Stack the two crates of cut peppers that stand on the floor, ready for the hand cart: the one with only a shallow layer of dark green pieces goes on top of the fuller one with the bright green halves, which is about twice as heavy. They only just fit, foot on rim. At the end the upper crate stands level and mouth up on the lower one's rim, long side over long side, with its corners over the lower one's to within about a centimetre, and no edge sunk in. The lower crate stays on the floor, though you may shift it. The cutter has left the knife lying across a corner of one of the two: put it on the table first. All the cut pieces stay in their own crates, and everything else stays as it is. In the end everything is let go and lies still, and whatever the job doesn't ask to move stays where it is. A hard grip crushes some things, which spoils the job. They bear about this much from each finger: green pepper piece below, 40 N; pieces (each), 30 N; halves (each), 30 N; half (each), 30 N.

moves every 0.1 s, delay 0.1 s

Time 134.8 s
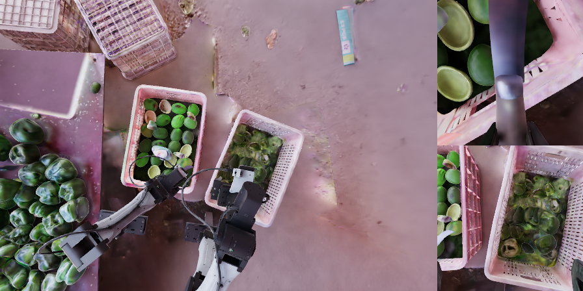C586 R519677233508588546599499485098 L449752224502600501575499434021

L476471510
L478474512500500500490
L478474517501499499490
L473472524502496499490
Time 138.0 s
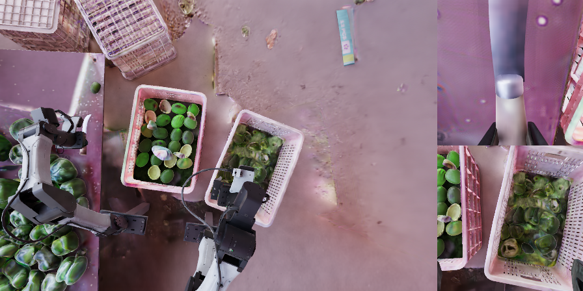C586 R519677233508588546599499485098 L358743266503600497600497505021

L488511516504504502490
L490510515504504502490
L492505513504503502490
L494505512504503502490
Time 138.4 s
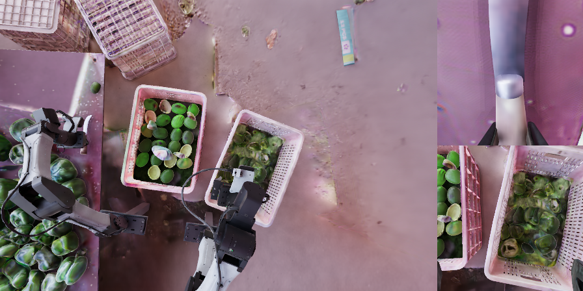C586 R519677233508588546599499485098 L355749268503600497600497504021

L495505510503503502490
L496507509503503502490
L498510506501503501490
L498511505501503501490
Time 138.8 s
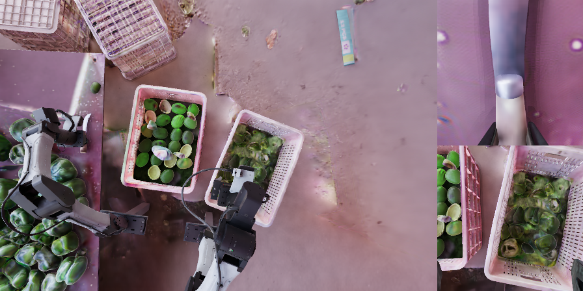C586 R519677233508588546599499485098 L355750269502600499600498504021

L498512505
L498509505501503501490
L498508504
L499507503
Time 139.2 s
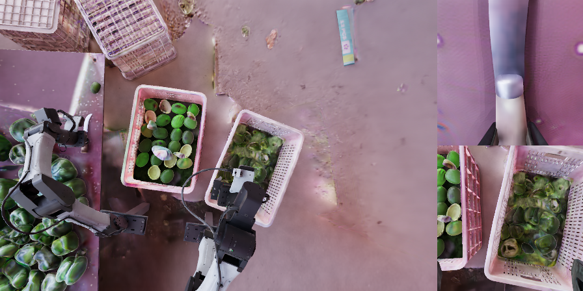C586 R519677233508588546599499485098 L355751269502600499600498504021

L499508503
L499507503
L499507503
L499507503
L499507503
L499507503
R504504500500500500460 L499505503500502500537
R508508499500500500460 L499502503500502500537
